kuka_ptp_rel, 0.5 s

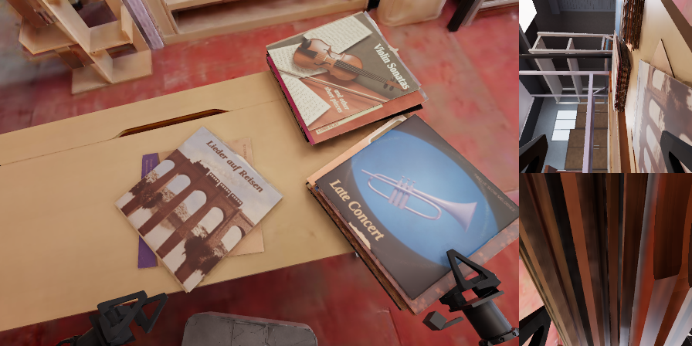R joints 34 -38 -9 84 70 34 -33, 387 -463 38, 87 47 -13, 12 5 99, 90. L joints -42 47 -23 -116 -76 -3 -32, 249 122 118, 71 -70 -1, -1 0 -100, 89. Camera 280 -152 725, 37 14 -92, 11 -99 -10

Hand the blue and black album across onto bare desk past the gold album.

R: PTP_REL {A1 0.04, A2 0.13, A3 0.06, A4 0.14, A5 0.12, A6 -0.13, A7 0.07}
R: GRIP(90.0)
L: PTP_REL {A1 0.00, A2 -0.07, A3 -0.01, A4 0.01, A5 -0.04, A6 -0.01, A7 -0.06}
L: GRIP(89.2)
